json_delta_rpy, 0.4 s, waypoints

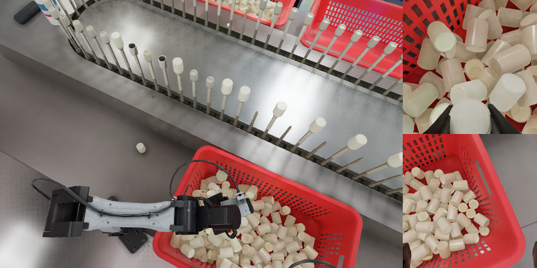R 274 -279 307, 50 1 -87, -1 -100 -2, 98. L 286 10 114, 55 -24 -80, -41 -91 -1, 27. Camera 157 14 937, 27 27 -92, 72 -69 0

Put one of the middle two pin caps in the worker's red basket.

{"right": {"position": {"x": 0.1, "y": 0.0, "z": 0.2}}, "left": {"position": {"x": -12.0, "y": 0.3, "z": -31.6}, "rotation": {"roll": 1.6, "pitch": 2.6, "yaw": -3.2}, "grip": 0.44}}
